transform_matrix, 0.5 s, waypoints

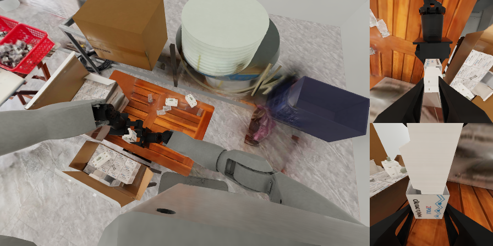R 323 391 66, -8 97 -21, 100 9 0, 57. L 329 384 181, 0 -6 -100, -100 -8 0, 29. Base. Head 9 69. Camera 150 70 873, 35 6 -93, 16 -99 0
right matrix: -0.021 0.996 -0.083 0.323 0.207 0.085 0.975 0.391 0.978 0.003 -0.208 0.066; gripper: 0.057
left matrix: 0.081 -0.997 0.002 0.329 -0.995 -0.081 -0.060 0.384 0.060 0.003 -0.998 0.181; gripper: 0.029
base: 0.000 0.000 0.000
head: 0.155 1.206

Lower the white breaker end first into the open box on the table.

right matrix: -0.021 0.996 -0.082 0.324 0.207 0.085 0.975 0.391 0.978 0.003 -0.208 0.064; gripper: 0.052
left matrix: 0.091 -0.996 0.006 0.331 -0.994 -0.092 -0.064 0.383 0.064 0.000 -0.998 0.178; gripper: 0.023
head: 0.155 1.209
